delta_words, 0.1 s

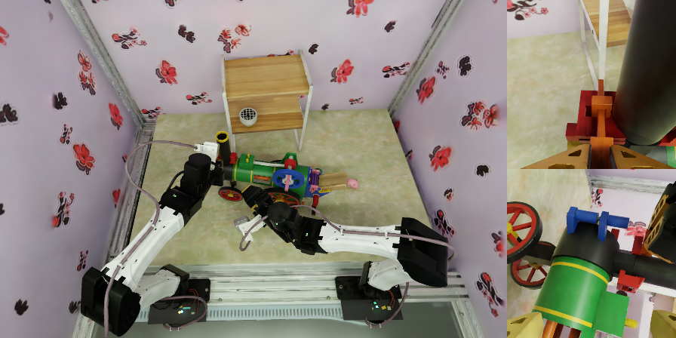R -31 757 368, -63 28 72, -27 -95 13, 60. L -141 724 476, 15 49 86, 98 1 -18, 11. Camera 961, -2 85 53, 100 2 0

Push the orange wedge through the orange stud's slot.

R right 0 tipaway 0 open 1 L away 1 tipaway 0 close 11
